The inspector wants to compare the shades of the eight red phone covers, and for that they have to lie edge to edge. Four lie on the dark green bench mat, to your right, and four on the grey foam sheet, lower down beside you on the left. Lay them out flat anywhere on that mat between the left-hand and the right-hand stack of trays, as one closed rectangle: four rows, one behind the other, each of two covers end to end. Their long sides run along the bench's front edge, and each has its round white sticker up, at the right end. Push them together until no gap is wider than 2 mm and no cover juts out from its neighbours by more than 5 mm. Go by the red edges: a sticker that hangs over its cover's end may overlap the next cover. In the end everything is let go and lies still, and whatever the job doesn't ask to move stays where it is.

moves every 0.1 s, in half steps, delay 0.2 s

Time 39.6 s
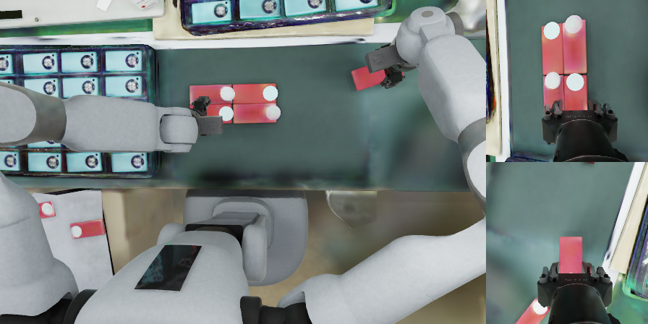C598 R556754290495600494474504596055e570616232 L444764266507598516501516401063e389612259

R453486488499514502490 L485446493
R458488488499512502490 L473456486497500498510
R452488487498516503490 L461452479495500497510
R453490488498514503490 L458454484497498498508
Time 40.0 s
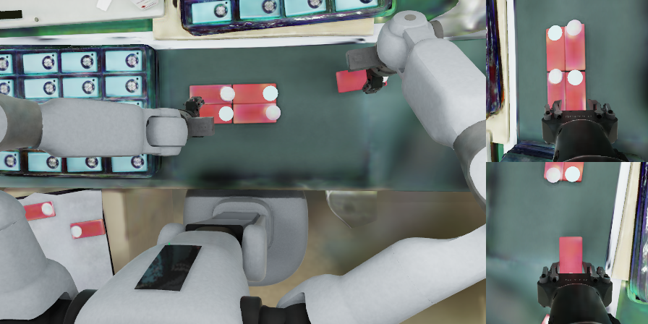C598 R545751286494600493490506599055e570613231 L440754264508599515501515401065e383603255

R447490487501514503490 L455460477497498498500e473444467
R436490482500518504490 L449462476495500497500e474440463
R426490479499518506490 L440462475
R428490480500518504490 L439466472497498498500
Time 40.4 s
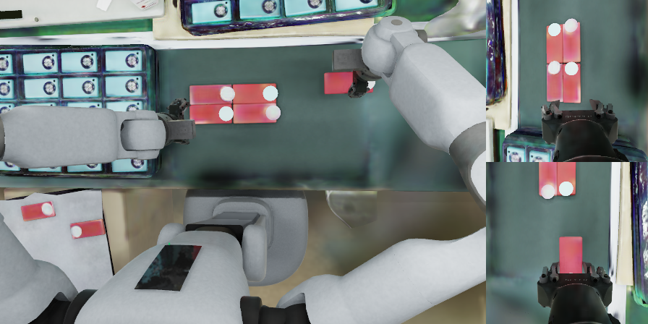C598 R537749284491599493501507600055e571613230 L432746261510599513502513401072e376594250

R427494477501516505490e508510495 L441468466495498497500
R428496475501514505490e507510497 L440470468e468452452
R431502472501512505490 L442474469497500498500e475452452
R430502473501510505490 L438476467496500500500
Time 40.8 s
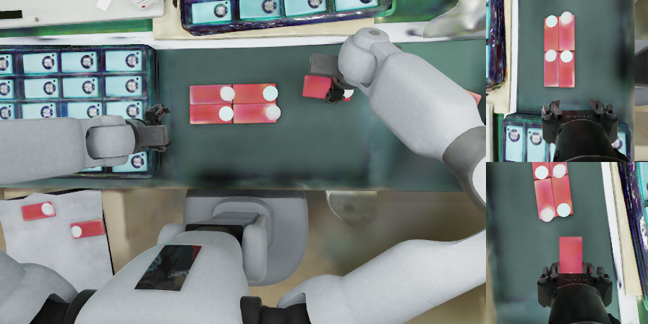C598 R522748280487599495516507599055e571614230 L419739256511599510504510401072e366584241

R430506469501510505490 L438478467494498499500
R430508469502508504490e481494519 L439478465
R430510465502504504490e474488524 L439480465
R437510464503500502490 L441482462497498498500
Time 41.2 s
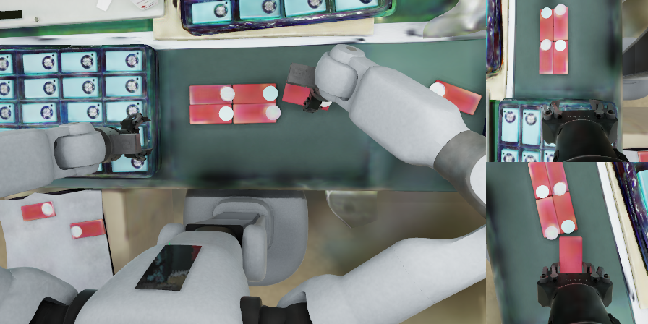C598 R508749275484599499524505597055e571616231 L406734250512599508504507400072e359577231

R442510460504500500490 L441484462
R439512454504498500490e474496524 L440484464497498498500e452484436
R439508446504494500490e465486530 L442486460e455488435
R449506445505492499490 L444488461497498498500
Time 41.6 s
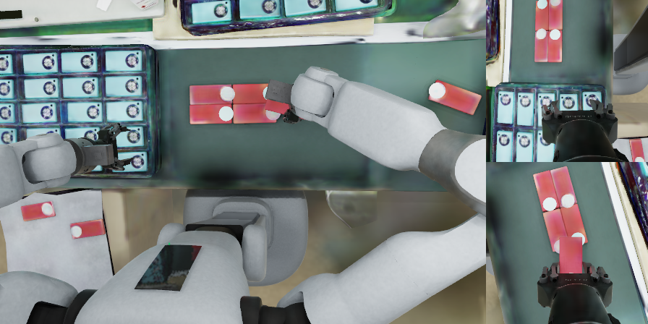C598 R498751270483599502525502597055e568616235 L395732244513599506504506400072e353573221

R451502442507490497490 L443490458
R450502437508488495490e459490533 L440492461
R448502435508484495490e441484543 L442494457497498498500
R454504437510482492490 L443496458e484490450
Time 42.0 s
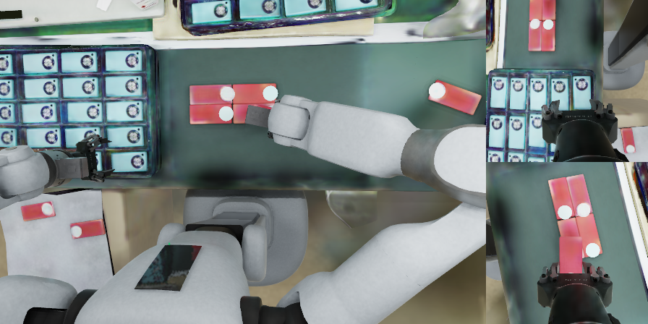C598 R487752259485599508521495598055e561615241 L381729236513599505505504400072e346570208

R458512446510482492490 L442498460497496501500e484492453
R458518446507480493490e418504551 L442500460
R467520466507484493490e408492547 L443502458
R479520478507486493490 L442502460
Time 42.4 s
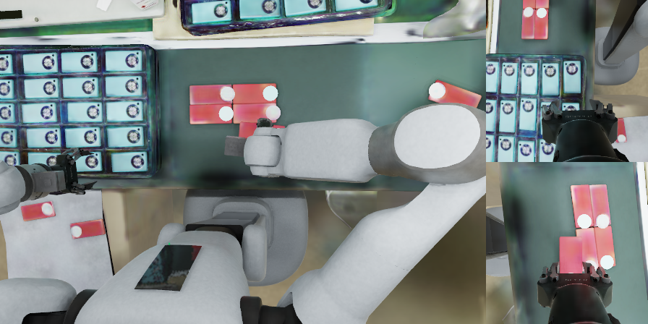C598 R479754250490599513510488599055e551616248 L371729228513599503506502400072e345567200

R486518489505490496490 L440504464498498499500
R490518489502492497490e437490523 L437506464
R492512498e433476518 L436508466499498502500
R497508505 L439510465
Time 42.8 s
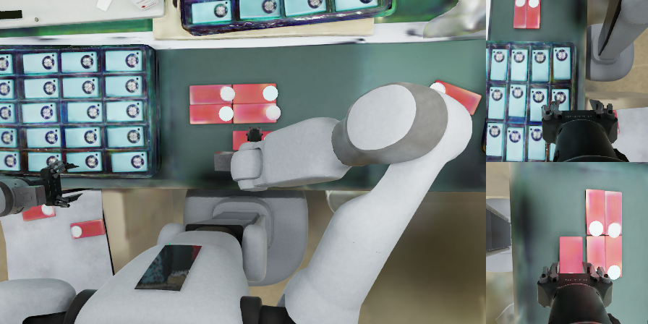C598 R475759245492598516501484599055e537616255 L358730219514599502506501400072e344566195

R499504506 L440514464499498502500e480510483
R500502504e476488504 L439516465e477514484
Re475484503 L441516466498496499500
L438518467
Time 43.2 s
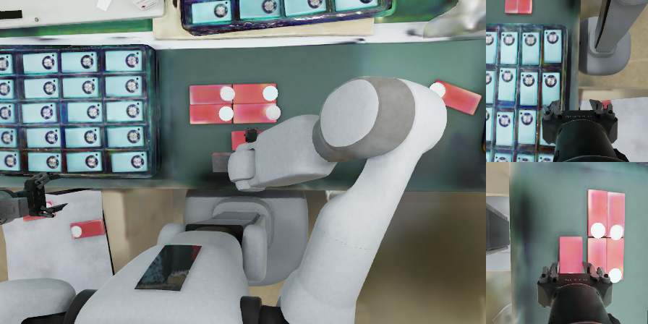C598 R474760246493598517500483599055e530614257 L347732213513599501507500400072e343567194

L435520468
L438522467
L437526469499498502500
L437528469
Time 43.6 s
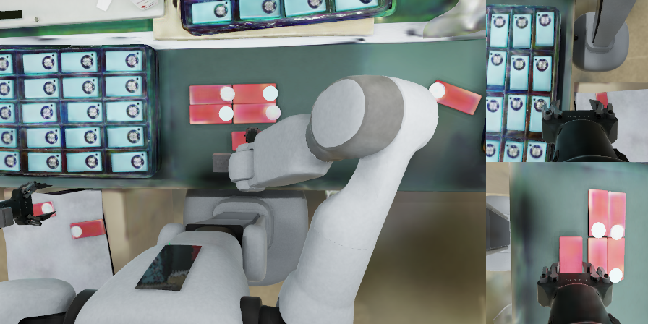C598 R475760246493598517500483599055e527612257 L335736206513599501508500400072e338570193

L439528470499498502500
L439530470
Re490494501 L438532471499498502500
Re490494501 L437532473
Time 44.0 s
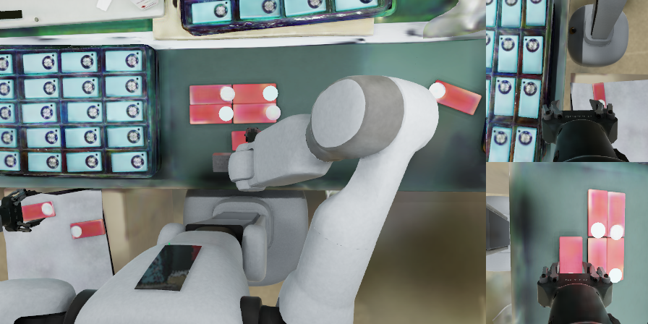C598 R475760246493598517500483599055e527612257 L322742199513599501509500400072e332577193

L437534476499498502500
L437536476
L439536477499498502500
L437538476
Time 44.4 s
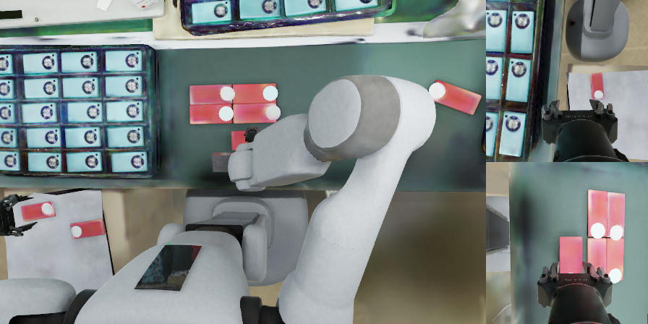C598 R474760246493598517500483598055e526612257 L311749195512599500510499401072e326585192

L439538477501498503500
L438540479
L440540480498498503500
L440542480
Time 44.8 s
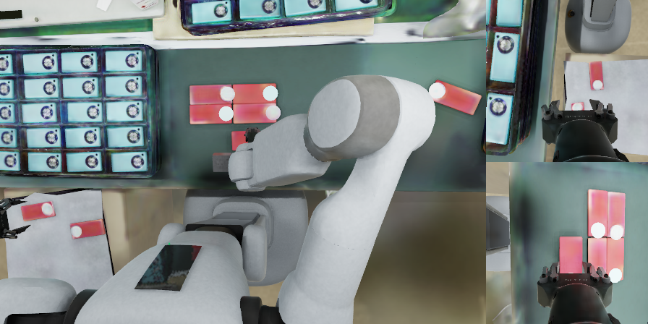C598 R474760246493598517500483599055e526612257 L299757190511599501512499401072e320594191

L441542481
L440544482501498503500
L439544484
L442544483499498502500
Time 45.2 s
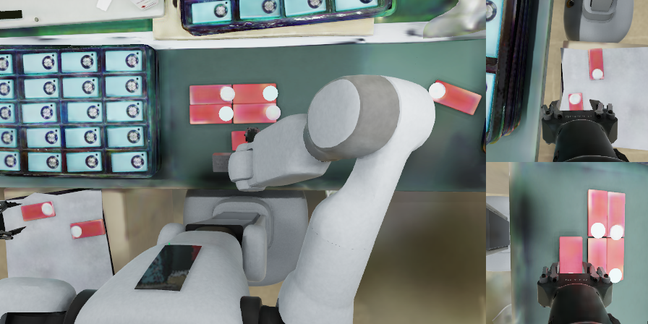C598 R474760246493598517500483599055e526611257 L288766187510600500513499401072e315605188

L442544483499498502500
L442546488501498503500
L445548487501498503500
L445550487499498502500
